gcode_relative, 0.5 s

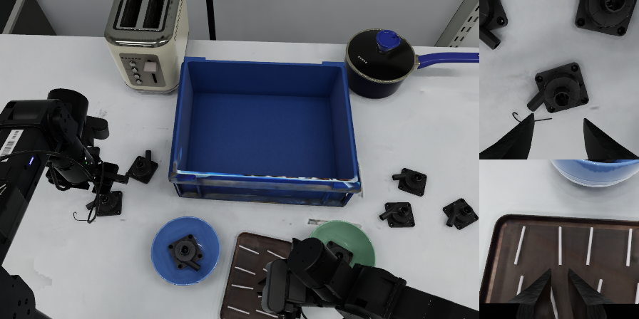R 142 -10 30, 9 63 -77, 99 -14 0, 15. L 315 323 86, 0 1 -100, -19 -98 -1, 38. Camera 41 32 776, 44 1 -90, 3 -100 0

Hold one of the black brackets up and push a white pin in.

T1 G91 G1 X1.4 Y14.0 Z-3.6 A0.0 B0.0 C0.0 S14.3
T2 G91 G1 X-1.6 Y0.0 Z-19.2 A-0.2 B0.3 C-0.1 S38.0
